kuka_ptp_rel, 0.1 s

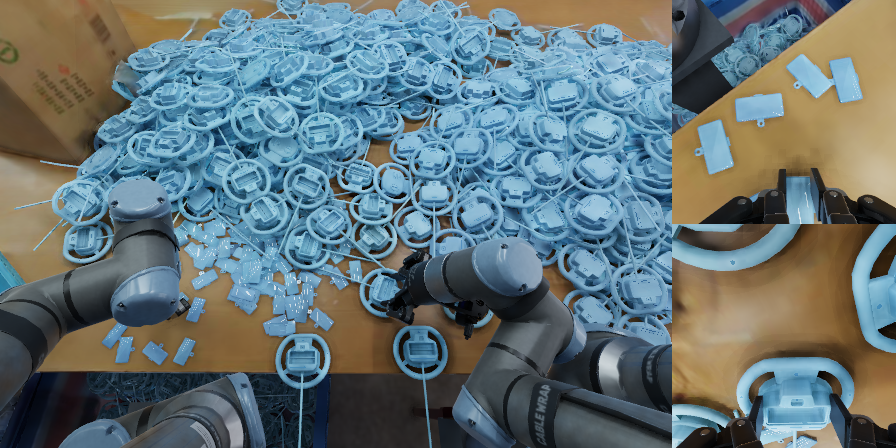R joints -38 -83 -159 -5 96 165, 283 -112 32, 15 37 -92, -93 37 0, 57. L joints -70 -79 -147 -55 107 -122, 246 340 28, -27 22 -94, 64 77 0, 23. Camera 78 -1 750, 45 0 -89, 0 -100 0

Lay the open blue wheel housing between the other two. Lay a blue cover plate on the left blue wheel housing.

R: PTP_REL {A1 -0.09, A2 0.34, A3 -0.10, A4 -0.25, A5 0.03, A6 -0.09}
R: GRIP(17.1)
L: PTP_REL {A1 -0.38, A2 0.52, A3 0.30, A4 -1.20, A5 -0.27, A6 -1.33}
L: GRIP(0.0)
